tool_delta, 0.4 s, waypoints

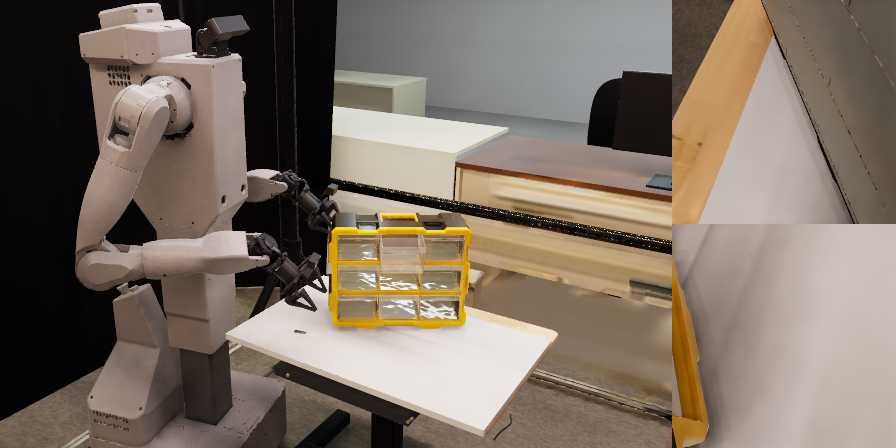R -51 849 1713, 74 67 -11, -31 18 -93, 89. L 3 749 2023, 75 60 -26, -32 0 -95, 89. Camera 988, 0 34 94, 100 0 0

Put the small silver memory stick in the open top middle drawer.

R365481497490462481500 L500500500
